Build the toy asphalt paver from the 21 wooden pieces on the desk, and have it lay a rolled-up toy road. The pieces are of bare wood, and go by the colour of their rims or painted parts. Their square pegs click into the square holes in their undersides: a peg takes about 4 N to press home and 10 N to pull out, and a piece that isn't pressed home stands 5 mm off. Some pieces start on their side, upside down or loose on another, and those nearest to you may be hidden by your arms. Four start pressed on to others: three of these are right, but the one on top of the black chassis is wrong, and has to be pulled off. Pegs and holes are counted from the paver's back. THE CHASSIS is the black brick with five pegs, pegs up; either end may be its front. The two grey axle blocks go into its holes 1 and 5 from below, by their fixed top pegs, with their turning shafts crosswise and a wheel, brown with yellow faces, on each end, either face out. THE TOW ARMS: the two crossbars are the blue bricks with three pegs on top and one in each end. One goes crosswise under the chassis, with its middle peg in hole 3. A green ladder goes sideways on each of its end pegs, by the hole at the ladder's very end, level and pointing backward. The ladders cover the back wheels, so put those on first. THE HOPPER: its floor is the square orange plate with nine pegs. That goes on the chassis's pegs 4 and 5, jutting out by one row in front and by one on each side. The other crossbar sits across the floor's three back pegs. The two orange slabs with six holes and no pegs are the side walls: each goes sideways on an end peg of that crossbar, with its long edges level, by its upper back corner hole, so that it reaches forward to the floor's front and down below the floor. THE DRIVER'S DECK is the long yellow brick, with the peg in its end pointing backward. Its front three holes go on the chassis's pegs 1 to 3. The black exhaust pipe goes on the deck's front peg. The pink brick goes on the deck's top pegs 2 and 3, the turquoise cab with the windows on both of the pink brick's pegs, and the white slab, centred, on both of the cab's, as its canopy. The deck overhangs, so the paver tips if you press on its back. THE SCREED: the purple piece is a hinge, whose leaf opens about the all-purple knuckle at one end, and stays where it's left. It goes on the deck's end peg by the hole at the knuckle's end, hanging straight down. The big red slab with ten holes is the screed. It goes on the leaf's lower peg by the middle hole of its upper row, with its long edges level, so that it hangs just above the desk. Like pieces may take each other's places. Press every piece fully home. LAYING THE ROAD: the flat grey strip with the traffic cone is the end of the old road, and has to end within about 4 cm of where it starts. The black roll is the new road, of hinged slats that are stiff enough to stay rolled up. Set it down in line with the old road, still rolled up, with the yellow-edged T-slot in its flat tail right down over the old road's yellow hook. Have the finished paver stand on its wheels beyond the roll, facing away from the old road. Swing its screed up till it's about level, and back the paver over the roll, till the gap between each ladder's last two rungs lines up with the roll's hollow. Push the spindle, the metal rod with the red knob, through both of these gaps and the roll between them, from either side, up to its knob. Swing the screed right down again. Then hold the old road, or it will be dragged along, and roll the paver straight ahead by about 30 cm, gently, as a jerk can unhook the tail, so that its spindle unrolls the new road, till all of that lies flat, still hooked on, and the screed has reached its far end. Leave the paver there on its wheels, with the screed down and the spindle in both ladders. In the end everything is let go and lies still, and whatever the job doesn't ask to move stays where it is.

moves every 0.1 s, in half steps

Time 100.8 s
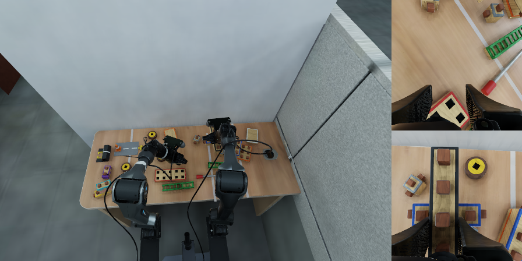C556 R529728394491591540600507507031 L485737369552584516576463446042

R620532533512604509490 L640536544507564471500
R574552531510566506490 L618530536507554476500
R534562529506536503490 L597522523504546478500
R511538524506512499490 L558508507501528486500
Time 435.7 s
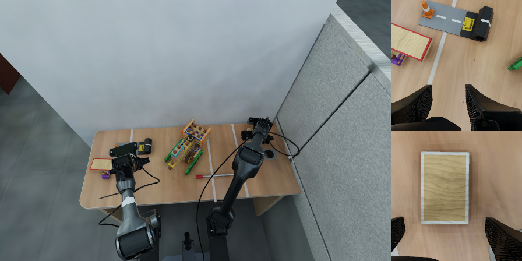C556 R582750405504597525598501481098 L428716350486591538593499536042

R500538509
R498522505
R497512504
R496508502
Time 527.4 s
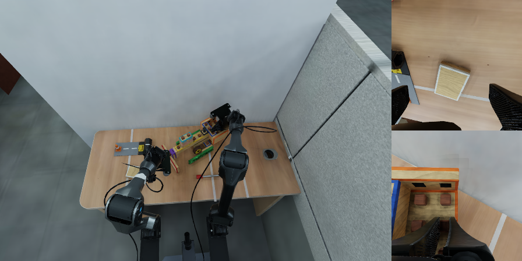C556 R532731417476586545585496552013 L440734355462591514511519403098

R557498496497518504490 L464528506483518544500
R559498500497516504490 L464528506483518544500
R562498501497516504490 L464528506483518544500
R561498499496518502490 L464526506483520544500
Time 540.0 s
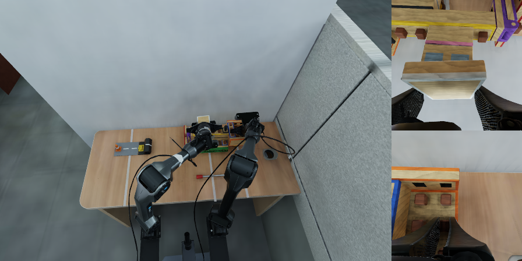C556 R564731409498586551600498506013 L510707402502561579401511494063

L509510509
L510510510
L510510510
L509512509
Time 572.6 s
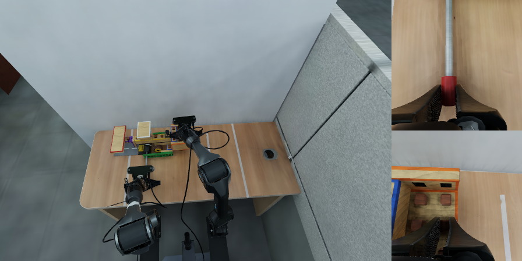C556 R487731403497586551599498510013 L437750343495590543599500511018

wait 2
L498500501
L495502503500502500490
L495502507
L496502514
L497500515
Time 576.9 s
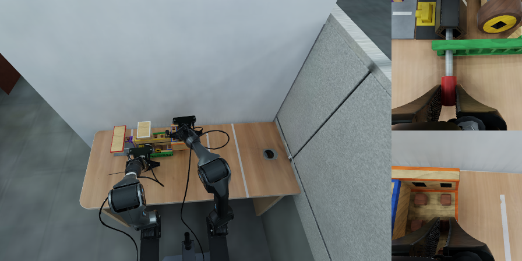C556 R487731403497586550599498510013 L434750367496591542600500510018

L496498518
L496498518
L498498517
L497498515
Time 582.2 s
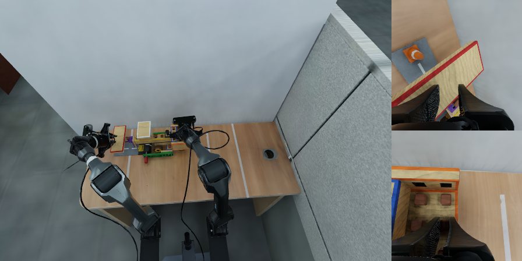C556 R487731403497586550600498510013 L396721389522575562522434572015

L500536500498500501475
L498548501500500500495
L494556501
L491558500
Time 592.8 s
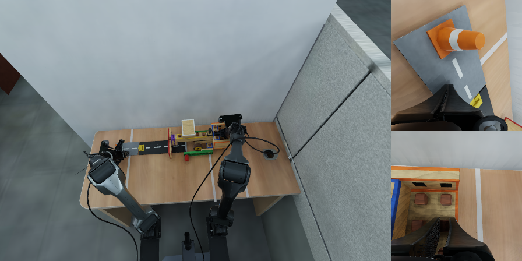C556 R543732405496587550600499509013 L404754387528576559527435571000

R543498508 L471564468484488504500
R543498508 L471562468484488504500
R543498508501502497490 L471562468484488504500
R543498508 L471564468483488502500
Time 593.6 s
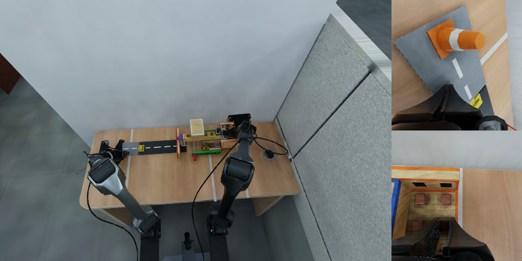C556 R554732406496587550600499510013 L404754387528576559527435571000

R546498509 L471564468483488502500
R543498508 L471562468484488504500
R533498507 L471562468484488504500
R531498506 L471564468483488502500
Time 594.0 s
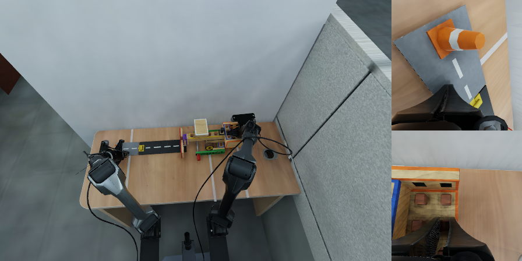C556 R559732406496587550600499510013 L404754387528576559527435571000

R529498507 L471564468483488502500
R531498506 L471562468484488504500
R528498505 L471562468484488504500
R526498506 L471564468483488502500
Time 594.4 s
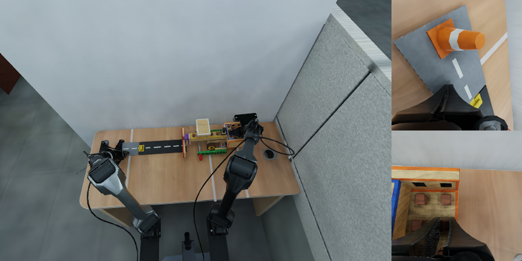C556 R561732407496587550600499510013 L404754387528576559527435571000

R527498508 L471564468484488504500
R526498506 L471562468484488504500
R523498505 L471564468484488504500
R516498505 L471564468484488504500
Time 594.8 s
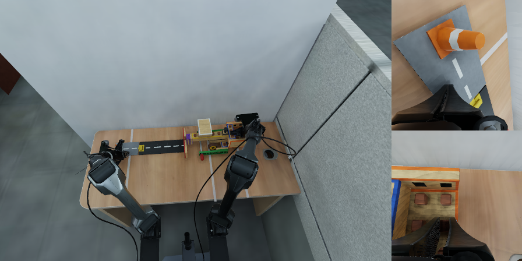C556 R563732407496587550599499510013 L404754387528576559527435571000

R515498506 L471564468484488504500
R514500504 L471562468484488504500
R512498505 L471564468483488502500
R509498504 L471564468483488502500
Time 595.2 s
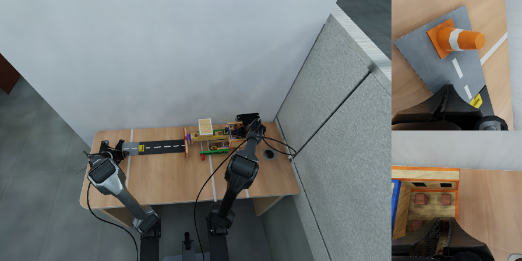C556 R564732407496587550600499510013 L404754387528576559527435571000

R505498504 L471564468484488504500
R505498504 L471562468484488504500
R505498504 L471564468483488502500
R505498504 L471564468483488502500
R505498504 L471562468484488504500
R504498503 L471562468484488504500
R508500502 L471564468483488502500
R511500503 L471564468483488502500
R513498502 L471562468484488504500
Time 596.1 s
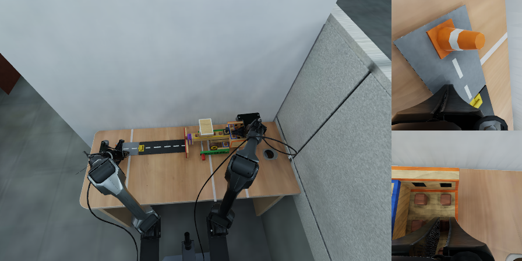C556 R565732407496587549600499510013 L404754387528576559527435571000

R511500503 L471562468484488504500
R504500503 L471564468484488504500
L471564468483488502500
L471564468483488502500
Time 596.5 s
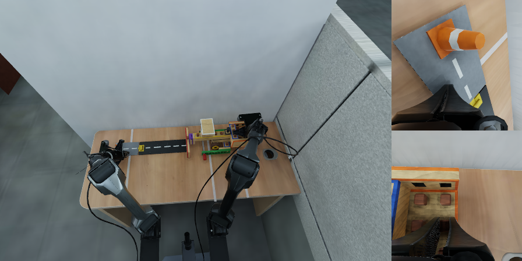C556 R567732407497587550600499509013 L404754387528576559527435571000

R495500503 L471562468484488504500
R495500503 L471562468484488504500
R495500503 L471564468483488502500
R496500502 L471564468484488504500
L471562468484488504500
R498500501500500500514 L479542477488492502500
R498500501500500500511 L485520485492494502500
R498500501500500500509 L484480475496496500500
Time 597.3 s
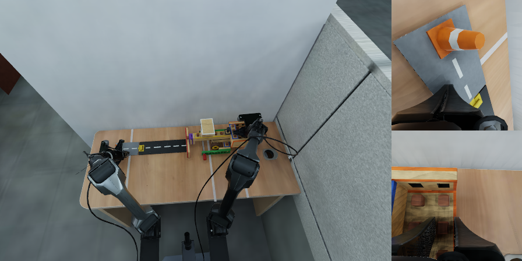C556 R567732407498587550600498508024 L404754387528576559527435571000

R496496497 L479440466498498501500
R496482489 L479412441500504512500
R497470481 L472398424499506523500
R494450464 L497412411494520547500
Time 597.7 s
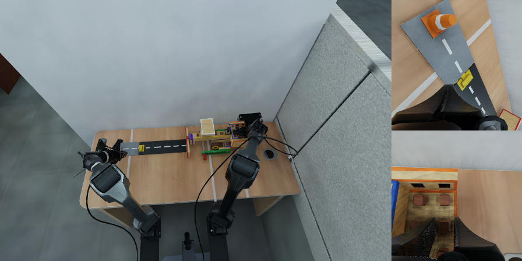C556 R567731407498587550600498509024 L406739378529578555537437569000

R490434453 L525428404488532561500
R477446437496506502500 L546438404485540572500
R464466426495510503500 L552438408485544577500
R453484418491512505500 L552436412488544579500
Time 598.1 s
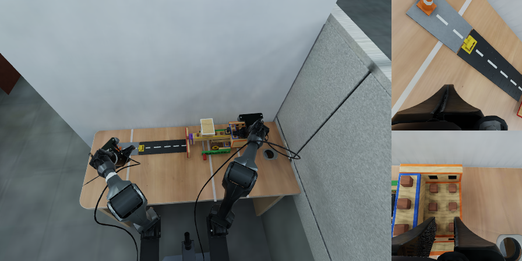C556 R565722400499586551600497506024 L417728364515588544570459558000

R449490419491510505500 L551434413490544578500
R438490411491512505500 L538444432494536565500
R431488403491514505500 L524452448496526552500
R424488389490516503500 L503472476501510531500
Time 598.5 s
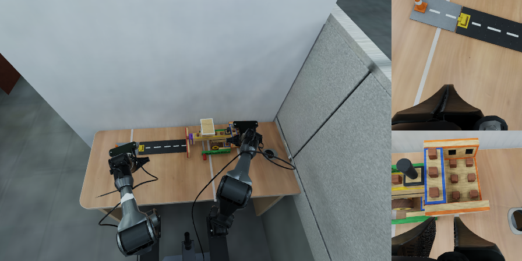C556 R555720384501588547600499498024 L429717350491593536594495535000

R422488381489518504500 L489484497505500518500
R420488377489520504500 L482492510507494508500
R420490377489520504500 L484494516509494504500
R434492395489518504500 L484494516508494502500
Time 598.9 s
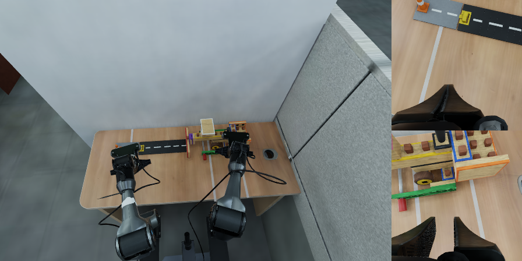C556 R541717366505590543599500489024 L429717348488593535594499533000

R450496411490514503500 L484494518508494502500
R472500445493510504500 L486492517508494502500
R487502468495506503500 L487494514508494502500
R496502484 L491496509
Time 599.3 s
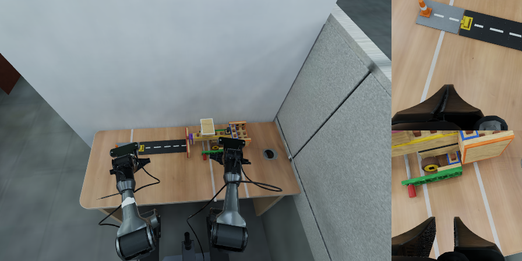C556 R536716359505591541599501484024 L428716350487592538593499535000

R498502488 L494498506
R499502489
R499502489
R500502491
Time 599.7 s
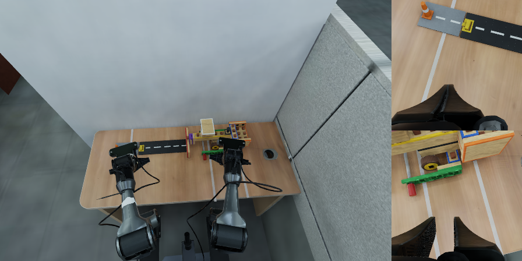C556 R536716358505591540599501484024 L428716350486591539593499536000

R501502493
hold
hold
hold
hold
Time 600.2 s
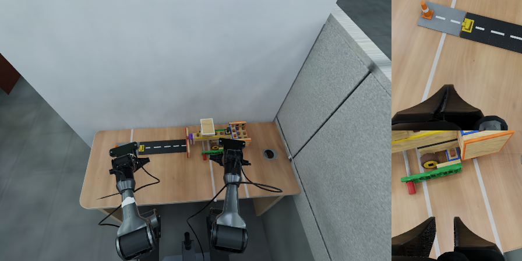C556 R536716357505592539599501484024 L428716350486591539593499536000

R501500502500500500521 L500500500498502501540
R500500500500500500521 L502500499500502500540
R500500500499500498511 L502500499500500500534
L502498499500500500514
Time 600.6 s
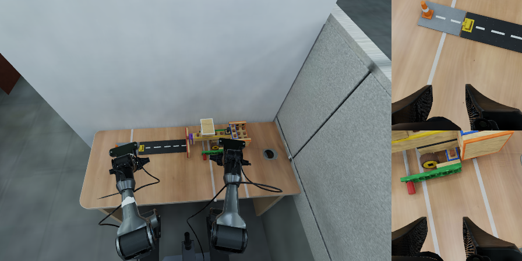C556 R536716357506592539599501484044 L428716350486591538593499536042

hold
hold
hold
hold
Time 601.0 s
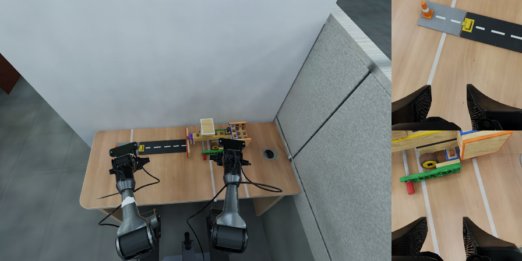C556 R536716357506592539599501483044 L428716350486591538593499536044

hold
hold
hold
hold
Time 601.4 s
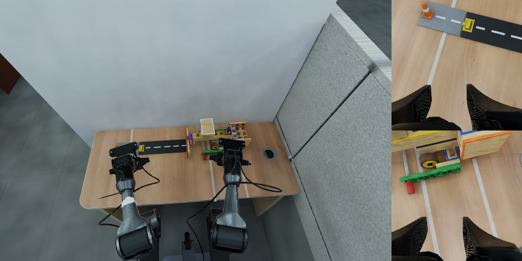C556 R536716357506592539599500483044 L428716350486591538593499536044

hold
hold
hold
hold
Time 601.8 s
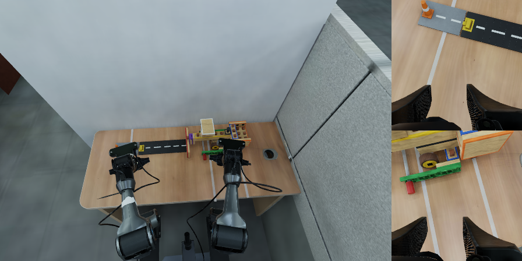C556 R536716357506592539599500483044 L428716350486591538593499536044

done
